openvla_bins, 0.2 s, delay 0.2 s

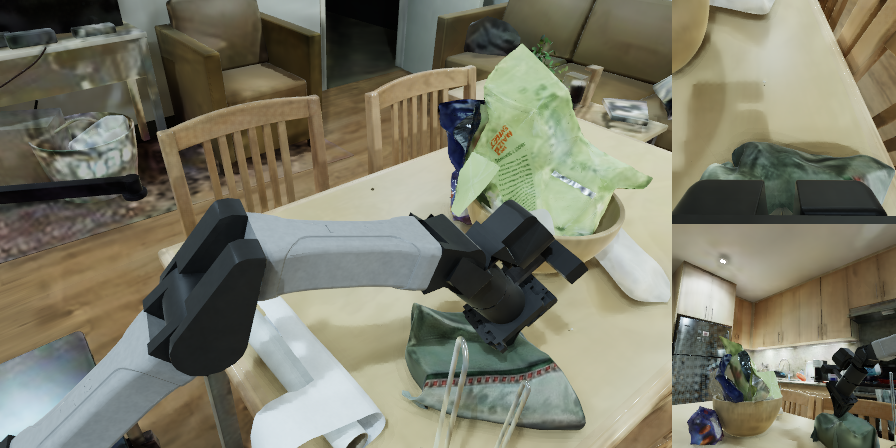R 236 170 664, 62 45 64, 37 55 -75, 0. Camera 603, 0 -81 -59

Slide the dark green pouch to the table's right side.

137 104 112 135 139 113 0
